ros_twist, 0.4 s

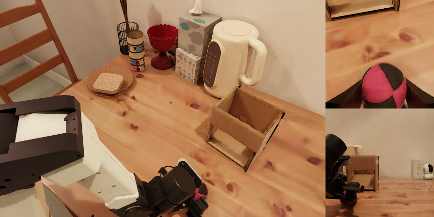R 320 -209 23, 70 -27 -66, -36 -93 0, 46. Camera 41 -284 622, 58 38 -72, 55 -83 0

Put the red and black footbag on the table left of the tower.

twist: {linear: {x: -0.027, y: 0.008, z: 0.070}, angular: {x: 0.00, y: 0.01, z: -0.03}}
gripper: {position: 0.036}
